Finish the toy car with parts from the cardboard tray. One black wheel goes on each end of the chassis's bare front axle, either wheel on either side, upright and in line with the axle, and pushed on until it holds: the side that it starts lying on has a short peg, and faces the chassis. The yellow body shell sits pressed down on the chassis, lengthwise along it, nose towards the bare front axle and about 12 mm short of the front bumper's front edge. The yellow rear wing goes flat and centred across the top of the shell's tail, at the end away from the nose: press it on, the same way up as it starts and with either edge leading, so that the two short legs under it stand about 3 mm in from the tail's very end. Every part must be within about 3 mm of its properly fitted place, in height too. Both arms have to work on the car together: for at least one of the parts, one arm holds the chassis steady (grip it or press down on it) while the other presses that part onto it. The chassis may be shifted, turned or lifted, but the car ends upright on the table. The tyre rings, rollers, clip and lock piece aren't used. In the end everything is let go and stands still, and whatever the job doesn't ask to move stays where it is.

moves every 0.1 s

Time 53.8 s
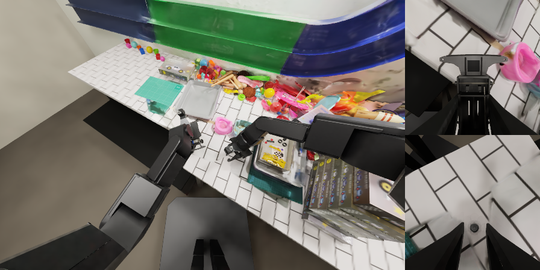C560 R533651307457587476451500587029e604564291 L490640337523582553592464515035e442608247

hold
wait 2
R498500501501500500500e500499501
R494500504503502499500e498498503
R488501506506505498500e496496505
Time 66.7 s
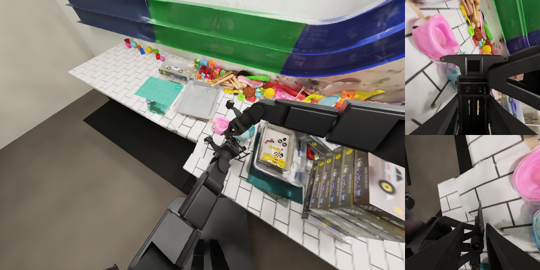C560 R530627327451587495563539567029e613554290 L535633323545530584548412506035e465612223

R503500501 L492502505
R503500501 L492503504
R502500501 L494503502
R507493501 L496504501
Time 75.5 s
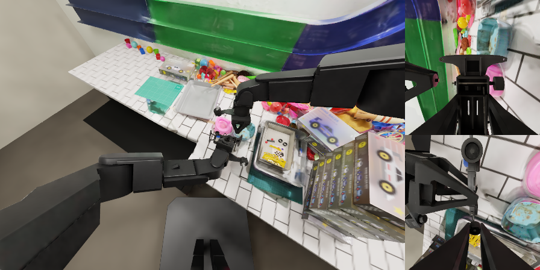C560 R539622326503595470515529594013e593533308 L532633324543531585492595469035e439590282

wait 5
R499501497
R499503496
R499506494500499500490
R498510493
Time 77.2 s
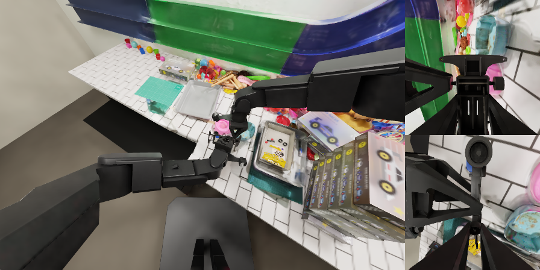C560 R537628323501596472514528595013e591536309 L531634324542531585491595469035e438590282

R501513493 L503499499
R501512494 L503498499
R501512494 L504498499
R501511494 L503498499
R501511494 L503498499
R501511494 L503498499
R501510494 L503497499
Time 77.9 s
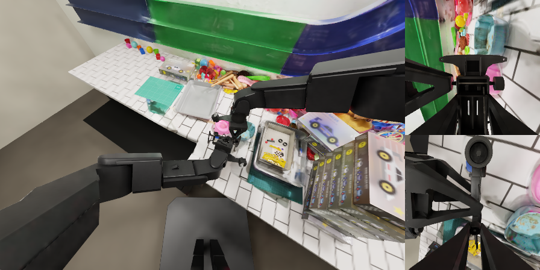C560 R537629323501596471514528595013e591536309 L531635324542532585491595469035e438590281

R501510495 L503497500
R501510494 L504497500
R502503497 L503497500
R502497499 L503497500
R502497500499499499517 L502497500
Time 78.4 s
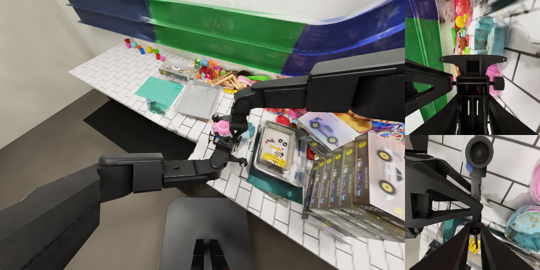C560 R537628323502596471514529595014e591536309 L531635324542532585492595468035e439591281

R501499501500500500517
R500501501500501500515
L493505504
L493505504
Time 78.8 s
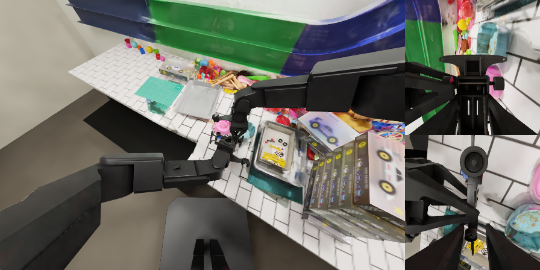C560 R537628323503596471514529595029e591536309 L533633323544531584494595469035e439591282

L493505504
L494505504
R501492502 L494504503
R502484504 L496502503
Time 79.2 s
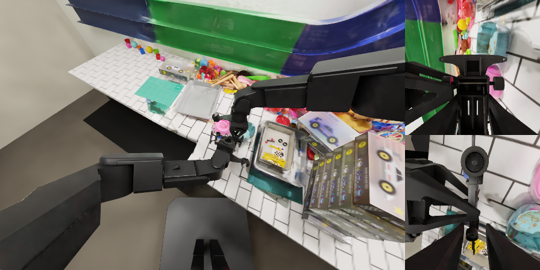C560 R537627323502595470515530594029e592535309 L533633323544531585493595469035e439591282

R510475507502501500500 L497501502
R518468508504502500500 L498503500
R536482500506507499505 L496504499498494497490
R546498492508510499505 L493505499495489494490
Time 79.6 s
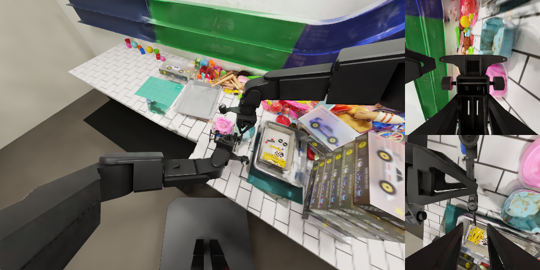C560 R545619326500597477522523595032e600529305 L531631326540529587497595470035e439591281

R553513479508511499506 L490508498489480488490
R554520472507511499500 L491514490483474482490
R556524467506511498506 L494515487482471479490
R556523469506512498505 L492513491483470479490
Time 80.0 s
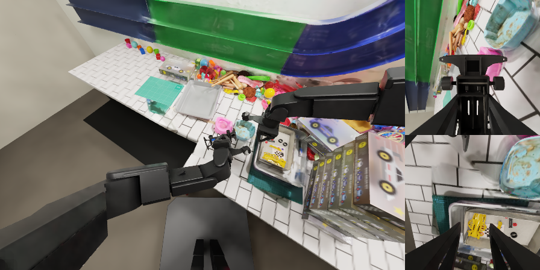C560 R567627320499600491539509592039e618530292 L525633326514539591534584458035e444598272

R553522472506511499506 L490512493483470479490
R551523473506511498500 L490512493483470479490
R539527477504508498500 L490513492483470479490
R528530481502505499500e513517480 L491513491483470479490e529515471
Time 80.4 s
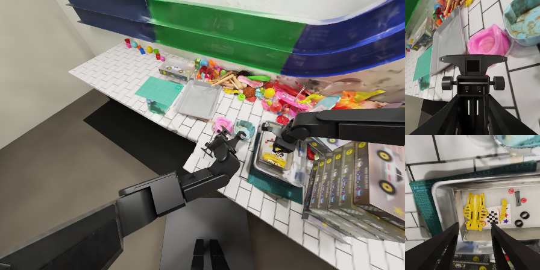C560 R583636312499600500551501586043e629532281 L520636326490557582573560467035e452604262

R516534489501503499500e502522492 L491513491482469479490e529512473
R512535497501503499500 L492514490481469478490
R512526504501502497500 L492512492483470479490
R506519504 L490511492483470479490
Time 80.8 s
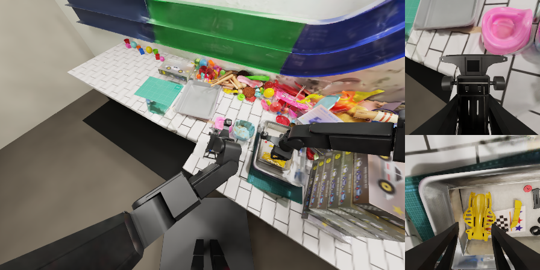C560 R585647310498600501553501585043e628539280 L514638325480578558596528495035e462607256

R506510502 L491512491483470479490
R508506501 L492512491483470480490
R508503501 L495517491485474482490
R508503500 L496520494488479485490
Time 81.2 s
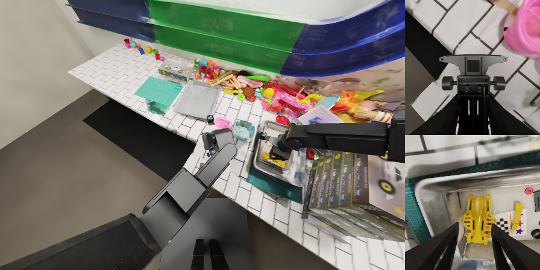C560 R585648310498600501553500585043e627540281 L509643324485593533595505531035e469607254

R507503500 L498528494492487491490e504499502
R507503500 L501534495495494496490e500499503
R506502499 L500529496
R504501500 L501520497
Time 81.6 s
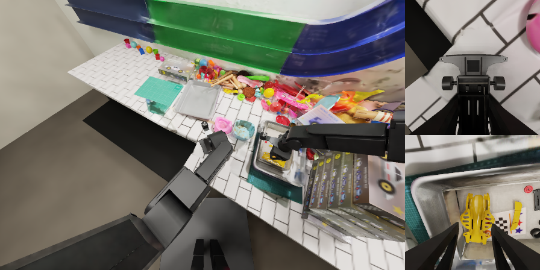C560 R586649310499600501553500585043e627541281 L508654323487595527592501539035e470607254

R502501500 L504511496
L503506495e498500503
L506503496e498500503
L505500499
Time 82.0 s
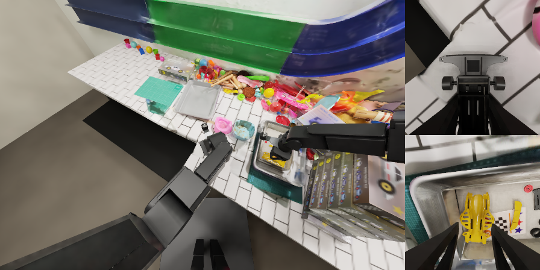C560 R586649310499600501553500585043e627541281 L509656322488596525592501540035e470607254

L503501499
L503501498
L502502498
L501501499
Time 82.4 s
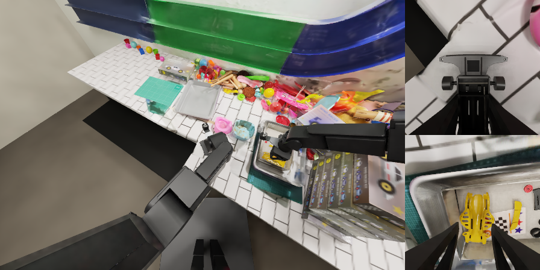C560 R586649310499600501553500585043e627541281 L509656322488596525592501539035e470607255

hold
hold
hold
R501503500 L500501500
R501506500 L500502500
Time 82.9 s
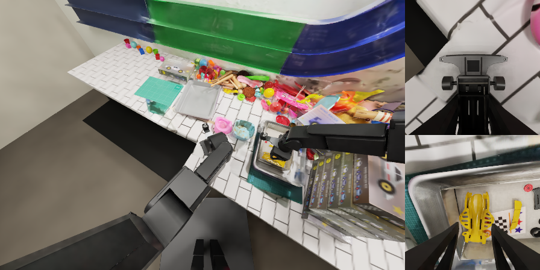C560 R587649310500600501553499584043e627541281 L509656322488596525592501539035e470607255

R503513500 L500506500
R502519501 L500508500e495499507
R500522500 L500510499e494498508
R500520500 L497508503
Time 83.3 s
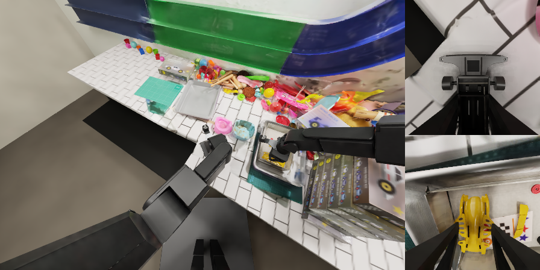C560 R588656310500600501554499584043e625545282 L509659322488596526592501539035e469606256

R500514500 L499510500
R500509500 L501511498
R499504501 L501508497e497499504
R498502500 L502505497e496499506
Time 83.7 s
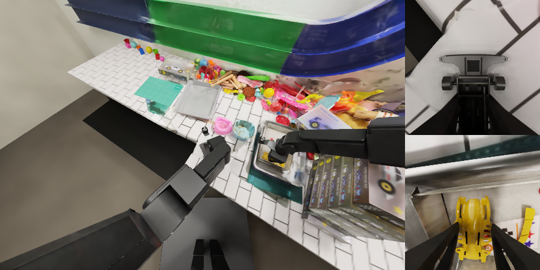C560 R589659311500600501554499584043e623547283 L510662321488596525592501540035e469606257

R497501500e501504497 L501500502
R497501500e501504497
R497500500
R499498503
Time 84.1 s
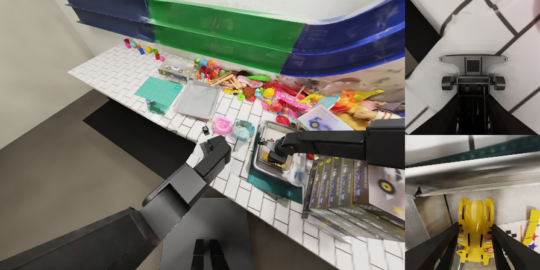C560 R588660310500600501553499585043e624548282 L510662322488596525592501539035e468605258

R500498503
hold
R499499502
hold
hold
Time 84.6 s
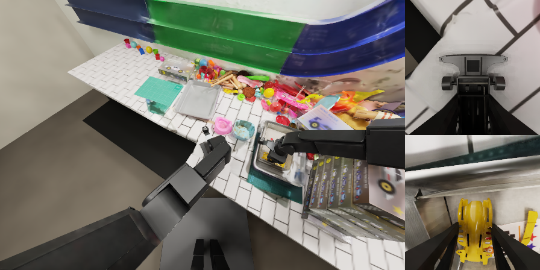C560 R588660310500600501553499585043e624548282 L510662322488596526592501539035e468606258

hold
hold
R500501500500500500460 L500501499500500499514
R500501500500500500460 L500500500500500499514
R500500500500500500471 L499499501500500500513
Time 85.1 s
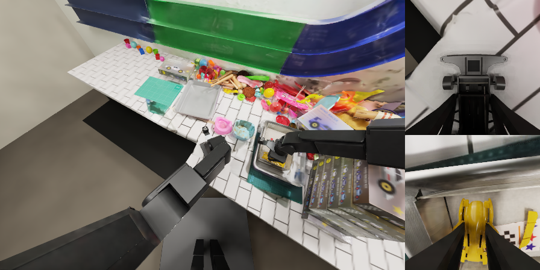C560 R588659310500600501553499585027e624548282 L509662322488596526592501539045e468606258

R501500500500500500474
R500500500500500500474
R500501500500500500474
hold
R500491500 L501494498
R501481500 L502488496
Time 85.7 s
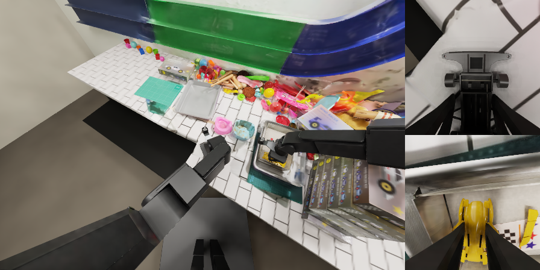C560 R589659310501600500553499585027e624547282 L509662320488596523592502540047e467606259

R495461501 L503474496
R489445502 L504463494503503499500
R470451504501503504490 L496464497507511498500
R455464503501506504490 L486468500510517497500
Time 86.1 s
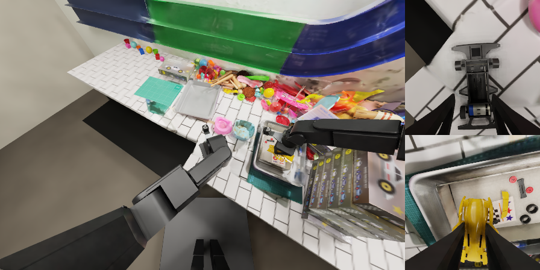C560 R587642313503600501560497580027e628539280 L507651318491596527595500531047e458605259

R437482502500506503490 L470477499512522497500
R424492503500507504490 L466482496513526496500
R418497505500507505490 L462489487512527496500
R423500499498508504490 L461490488512527496500
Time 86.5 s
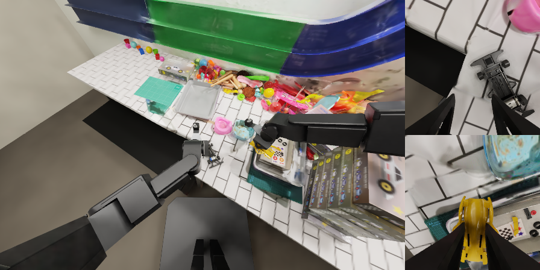C560 R563638318502600503572496569027e618545289 L494645317509589544599494492047e431603253

R427501500498509503490 L459486492512527496500
R426500502499509503490 L456485496513526496500
R427500504499510502490 L454486496513526497500
R431502505499511501490 L453490494512526498500
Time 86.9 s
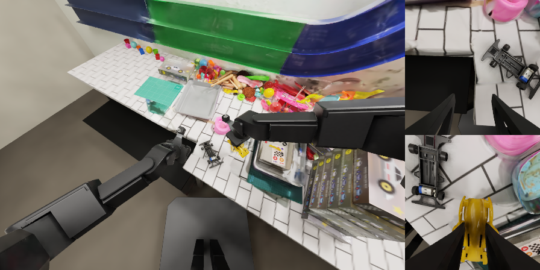C560 R536638320501600502583498556027e599554298 L479641315536579550586493450047e402589246

R435504507500512501490 L455491495511525498500
R436504506499512501490 L453493496510523499500
R447510505499510501490 L464496500508516500500
R456515505499507501490 L469501503505509502500
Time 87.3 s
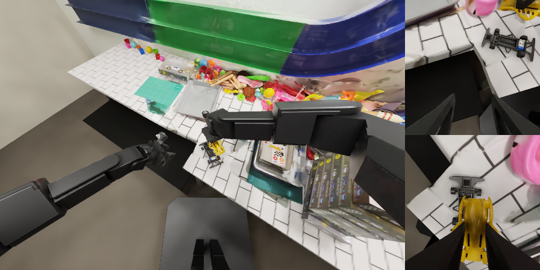C560 R512639324499600502590500544027e579562304 L464638311553571546567498426047e385573243

R478526501499505500490 L490498505503505500500
R493534501499504499490 L496499506
R502530498498502499490 L499499505
R503522499 L499499505
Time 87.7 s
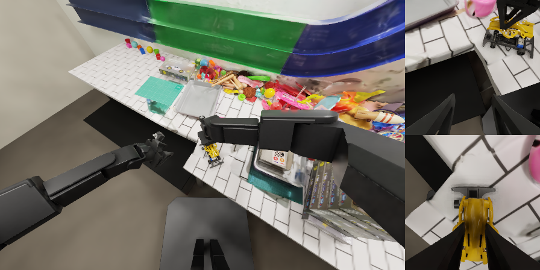C560 R510649325500600501592499540027e572568302 L463638311555570545565498424047e384571244

R498509499 L499499504
R496503498 L499499504
R496501496 L500500503
R496501496
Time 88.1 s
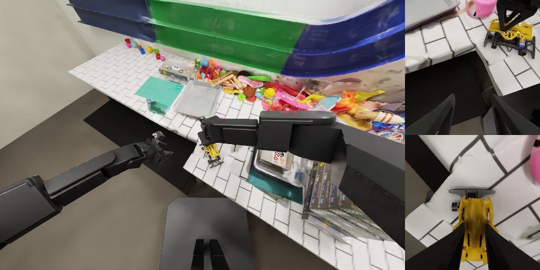C560 R509650325500600501592499539027e572568302 L463637312555570546565499424047e384571244

R497502497
R498501497
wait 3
R499502498
R500504497499499501490
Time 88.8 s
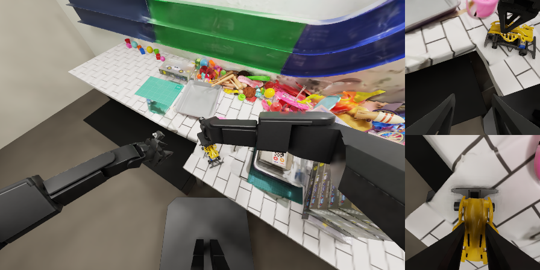C560 R509651324499600501592500540027e572569301 L463637312554570546565499424047e384571244

R500508495499498502490
R502512495499499502490
R505514497
R506514500
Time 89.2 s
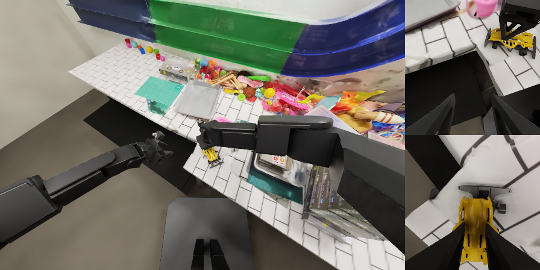C560 R507654322496600500590504542027e571571300 L463637312554570546565499424047e384571244

R506514503
R507518499
R506516498
R508516496499501498490
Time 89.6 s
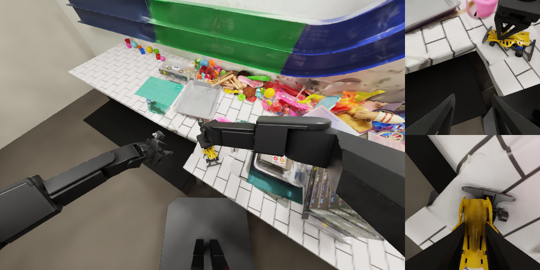C560 R507656324495600500591504542027e571572300 L463637312554570546565499424047e384571244

R508514495
R508514495499501497490
R509514495499501497490
R509514495499501497490
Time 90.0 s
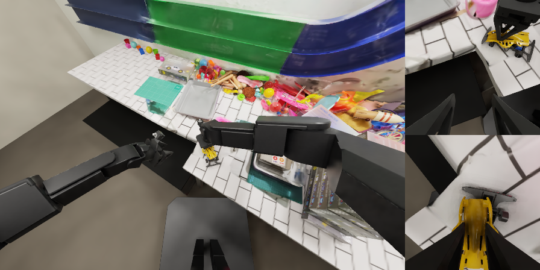C560 R506656324495600500590505542027e571572300 L463637312554570546565499424047e384571244

R510514495499501497490
R510514495499501497490
R510514494499501497490
R510514495499501497490
R510511495499501497490
R510509495499501497490
R510502494499501497490
R509495494
R506489495
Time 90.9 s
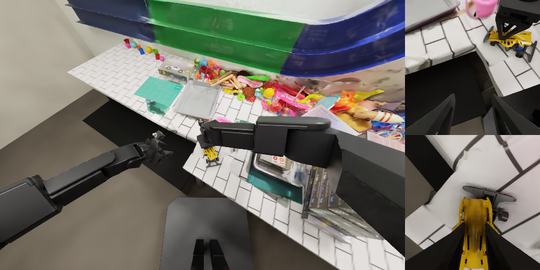C560 R508655323497600499592503540027e571572300 L463637312554570546565499424047e384571244

R503483498
R501479502504503501490
R500478504508507502490
R498482502510508503490
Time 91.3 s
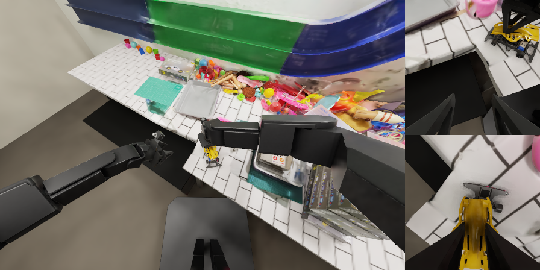C560 R509649323497600506595501532027e573571300 L463637312554570546565499424047e384571244

R497485501510509503490
R497500495505505503490
R498512495
R503514499
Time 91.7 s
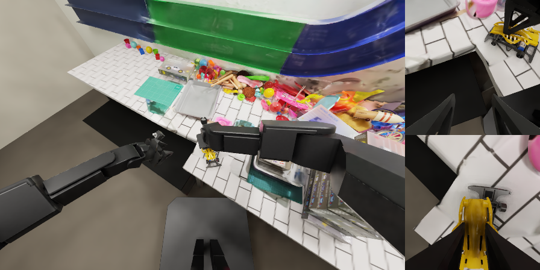C560 R507649322494599512596503527027e574574297 L463637312554570546565499424047e384571244

R505511503
R505506505
R504503504
R503501504
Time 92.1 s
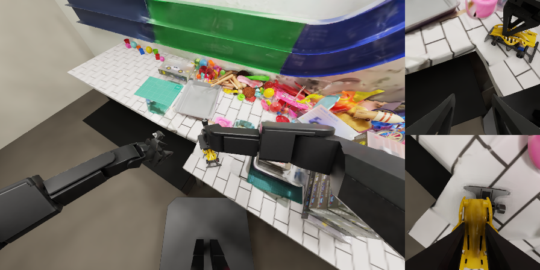C560 R508651322495599512597502526027e574575297 L463637312555570546565499424047e384571244

R503501503
R503501503
R503501502
R502501502
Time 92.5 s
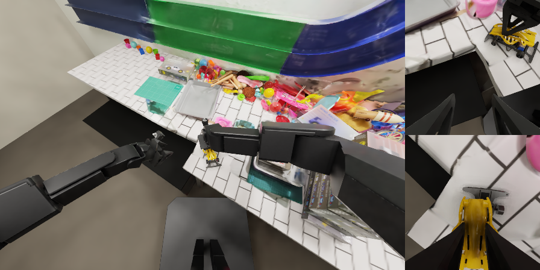C560 R508651323495599512597502526027e574575297 L463637312555570546565499424047e384571244

hold
hold
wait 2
R502500500501502500490
R503500500501504499490
